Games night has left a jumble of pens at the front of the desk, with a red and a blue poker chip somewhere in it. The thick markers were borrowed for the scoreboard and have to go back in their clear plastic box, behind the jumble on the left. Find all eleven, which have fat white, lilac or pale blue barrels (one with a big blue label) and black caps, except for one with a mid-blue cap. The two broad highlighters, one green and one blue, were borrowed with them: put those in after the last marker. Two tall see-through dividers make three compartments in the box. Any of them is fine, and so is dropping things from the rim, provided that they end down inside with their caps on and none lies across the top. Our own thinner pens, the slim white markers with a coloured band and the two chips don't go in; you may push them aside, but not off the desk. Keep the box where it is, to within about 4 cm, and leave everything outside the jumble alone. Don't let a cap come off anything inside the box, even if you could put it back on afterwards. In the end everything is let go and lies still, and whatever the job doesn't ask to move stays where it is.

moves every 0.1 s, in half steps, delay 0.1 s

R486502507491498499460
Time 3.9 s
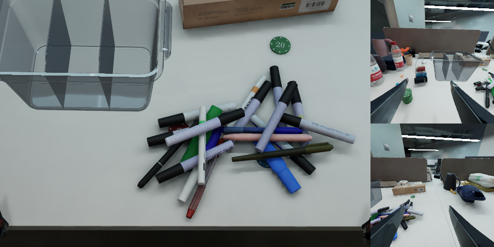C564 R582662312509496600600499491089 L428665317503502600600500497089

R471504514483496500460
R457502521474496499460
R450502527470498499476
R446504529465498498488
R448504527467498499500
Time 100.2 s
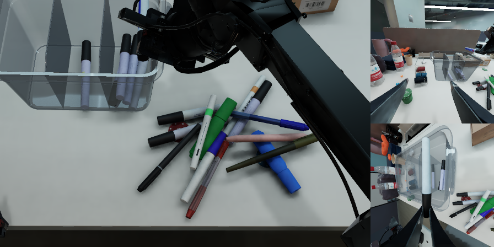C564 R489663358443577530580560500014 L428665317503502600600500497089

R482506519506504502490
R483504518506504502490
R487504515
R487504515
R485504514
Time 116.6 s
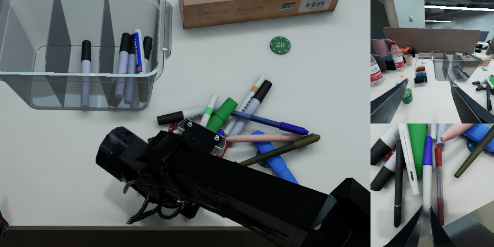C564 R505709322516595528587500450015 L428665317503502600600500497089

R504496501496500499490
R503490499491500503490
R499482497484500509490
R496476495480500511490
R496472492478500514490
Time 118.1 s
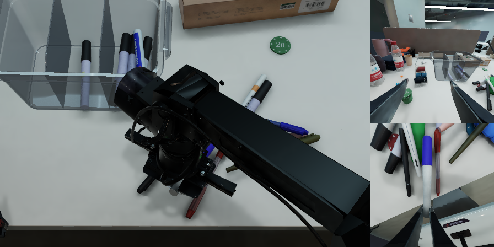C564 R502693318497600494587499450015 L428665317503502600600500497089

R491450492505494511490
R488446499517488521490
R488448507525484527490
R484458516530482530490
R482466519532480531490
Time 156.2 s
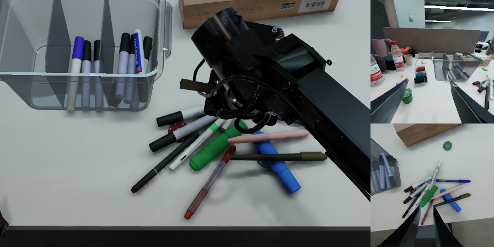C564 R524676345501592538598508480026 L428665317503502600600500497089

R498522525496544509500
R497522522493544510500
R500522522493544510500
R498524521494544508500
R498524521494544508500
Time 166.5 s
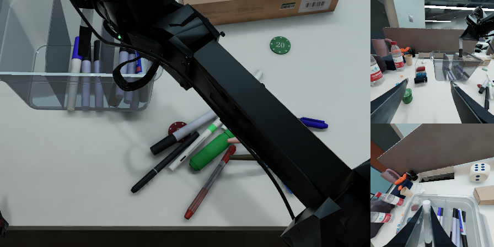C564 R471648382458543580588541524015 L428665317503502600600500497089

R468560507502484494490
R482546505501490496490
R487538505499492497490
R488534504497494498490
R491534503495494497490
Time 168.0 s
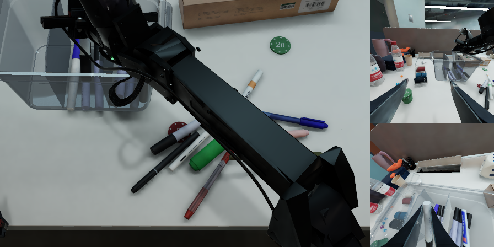C564 R465667384455549575589534532023 L428665317503502600600500497089

R493506503
R494506501
R494508501
R497506501
R497504501
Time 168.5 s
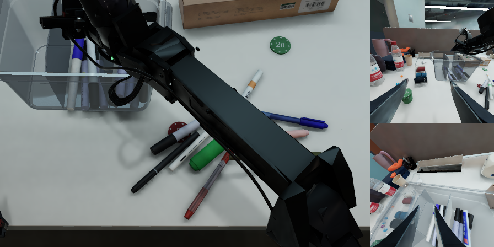C564 R465668384454549574588534533030 L428665317503502600600500497089

hold
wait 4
R514494493502494497500
R527490485503488495500
R542478473505478489491
R555468470506472487491
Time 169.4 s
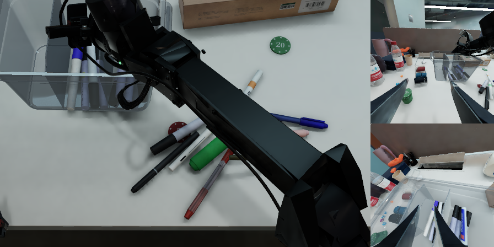C564 R467670381451551570587531538029 L428665317503502600600500497089

R559470467508466484495
R554476464510462482500
R551484464508462481500
R546490461506460480500
R546496461506460480500
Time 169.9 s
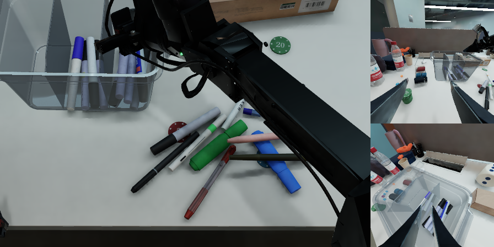C564 R481665375441555559577519561023 L428665317503502600600500497089

R546500461505460479500
R546500461505460479500
R546500461505460479500
R544502460505460479500
R544504460505460479500
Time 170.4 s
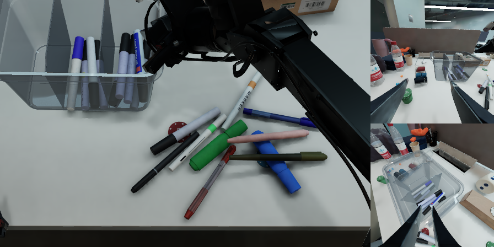C564 R492664368435562543558505581023 L428665317503502600600500497089

R540506462505460479500
R538506463505460479500
R535512466505460479500
R533520467502458479500
R529530469502458479500
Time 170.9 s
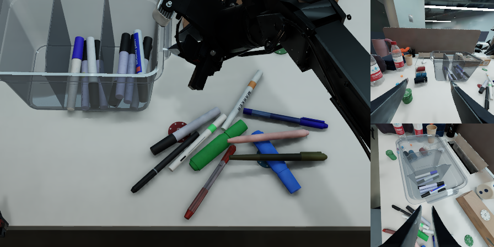C564 R501665362435571528532492595023 L428665317503502600600500497089

R527538468500458478500
R523538470500460478500
R522540471499460480500
R520544475499460480500
R517548475500460478500
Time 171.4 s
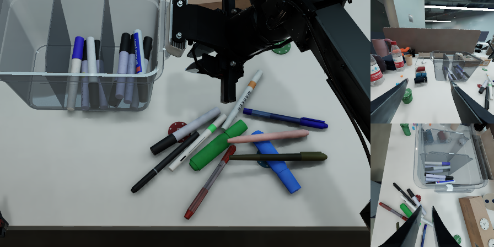C564 R507672358441580512500486599023 L428665317503502600600500497089

R517550475500462478500
R519552479501462477500
R515548481502464479500
R512542479501468481500
R511534481499474484500
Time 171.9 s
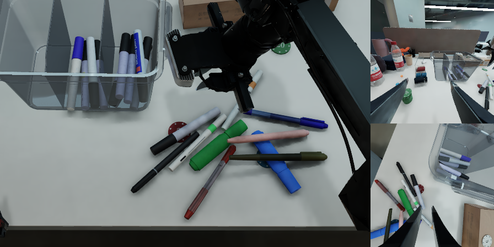C564 R510683357453588500470484594023 L428665317503502600600500497089

R507520483497484491500
R507518486496488492500
R507518486496488492500
R507522483497486491500
R507522483495486489500
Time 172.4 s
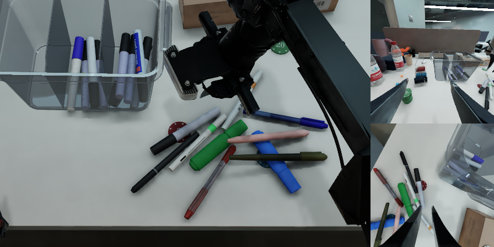C564 R511687356459591497457484589023 L428665317503502600600500497089

R506520485497486491500
R507520483495488489500
R507512483495494494500
R504508483493496495500
R505504486494498498500
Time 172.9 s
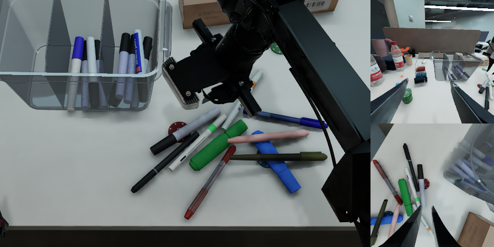C564 R512691355463593494450485585023 L428665317503502600600500497089

R503502488494500498500
R505504486494500498500
R505504486494500498500
R502502489
R499498494
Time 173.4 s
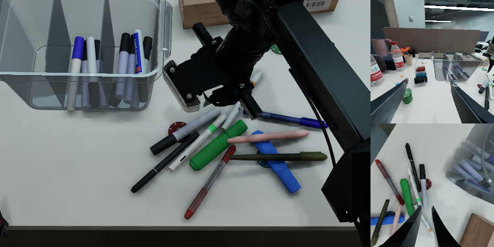C564 R512691354464593493449487585023 L428665317503502600600500497089

R499498497
hold
hold
R504524498500494500500
R511550495500486500500
R504566498500486500500
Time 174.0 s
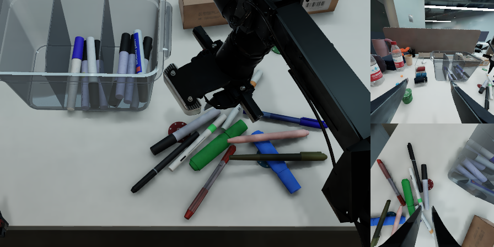C564 R513694353465593490447489584023 L428665317503502600600500497089

R492566502503490502500
R486556503
R486548500
R486528500
R490520500
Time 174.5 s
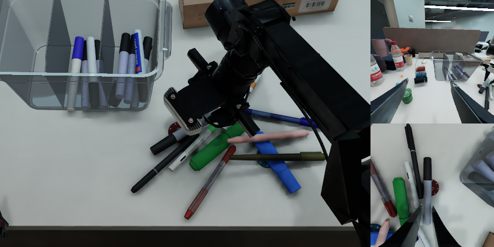C564 R512706352465593489442488581023 L428665317503502600600500497089

R497514501
R498512499
R500510500498502499483
R500508500498502499483
R500506500498500499492
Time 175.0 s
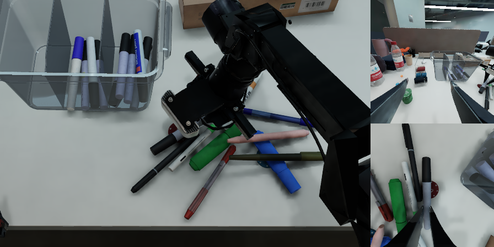C564 R511707352465593490442487580014 L428665317503502600600500497089

R500506500498500499493
R501506498498500499493
R501498498
R503488499
R506474499
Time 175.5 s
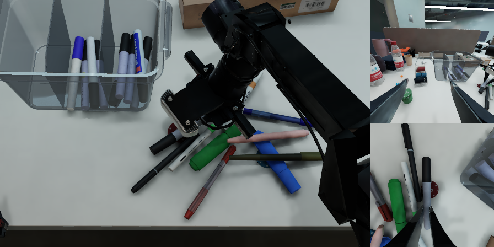C564 R511707352465593489442487581014 L428665317503502600600500497089

R507460500
R509444501502500501490
R510432500
R511426498505500503490
R512424496508500503490
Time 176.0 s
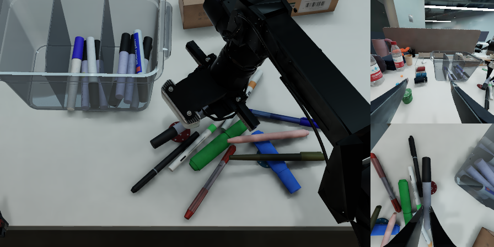C564 R511698352465593489442488581014 L428665317503502600600500497089

R513424495507500505490
R513424495507500505490
R513426495507500505490
R512424493507498505490
R509448494505498503490
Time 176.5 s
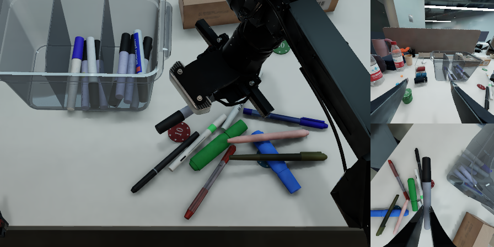C564 R514683351463593493443483580014 L428665317503502600600500497089

R505472493
R502488497
R501490498
R501490498
R500490500
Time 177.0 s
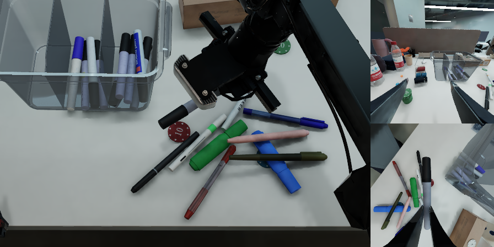C564 R515680351463593494443482580014 L428665317503502600600500497089

R500492500
hold
hold
hold
hold
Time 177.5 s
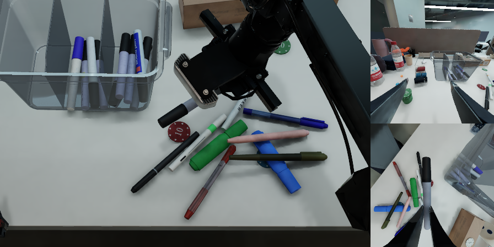C564 R515678351462592495443481580014 L428665317503502600600500497089

hold
R496486502497510505490
R493470503495520511490
R488452504493532517490
R487444505491538520490
R486440507488540521490
R486442507485540521490
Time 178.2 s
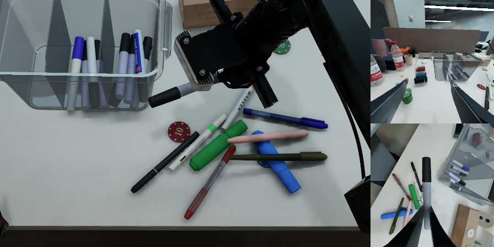C564 R513669351452588498460480590014 L428665317503502600600500497089

R486442507484540520490
R484440506484540520490
R485440504483540522490
R484442506484540523490
R478446511484540523490
